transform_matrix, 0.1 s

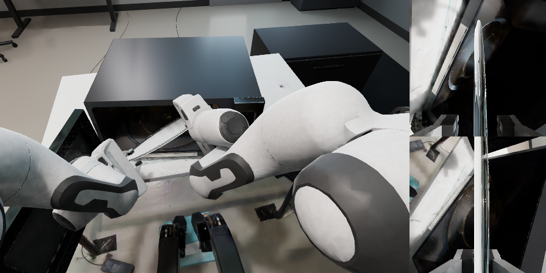R 571 -47 290, 70 29 -65, 52 42 74, 6. L 545 142 200, 82 -50 -27, 51 43 74, 35. Camera 11 -8 854, 67 -10 -74, -15 -99 0
right matrix: -0.490 0.518 0.701 0.571 0.859 0.423 0.289 -0.047 -0.147 0.744 -0.652 0.290; gripper: 0.006
left matrix: 0.252 0.511 0.822 0.545 0.749 0.434 -0.500 0.142 -0.613 0.742 -0.273 0.200; gripper: 0.035

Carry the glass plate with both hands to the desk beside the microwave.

right matrix: -0.490 0.517 0.701 0.571 0.859 0.423 0.289 -0.047 -0.147 0.744 -0.652 0.290; gripper: 0.000
left matrix: 0.252 0.511 0.822 0.545 0.750 0.434 -0.500 0.142 -0.612 0.742 -0.274 0.200; gripper: 0.034
